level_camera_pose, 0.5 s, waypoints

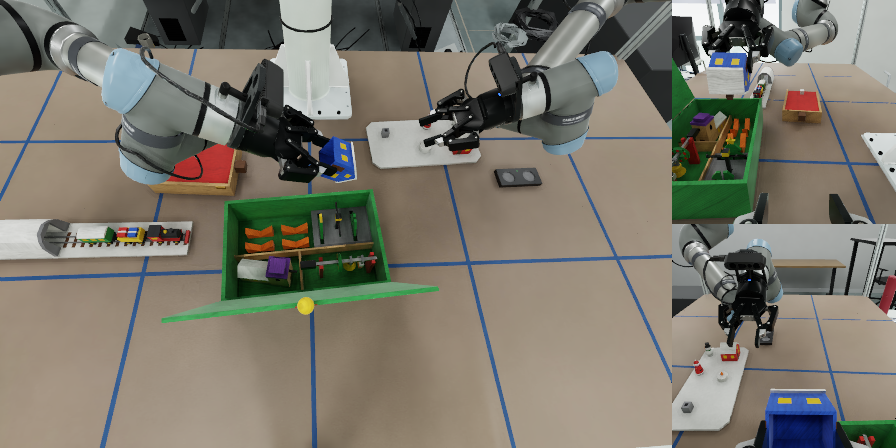R 10 436 332, 84 53 6, 7 -1 -100, 56. L 222 495 453, -88 47 -6, -7 -1 100, 54. Camera 707, 4 91 42, 100 -5 0
R502609333584553506507499400056 L555624363412547494493499600054

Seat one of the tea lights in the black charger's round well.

R477628321534594503511499401017 L566643380455589497491499600054
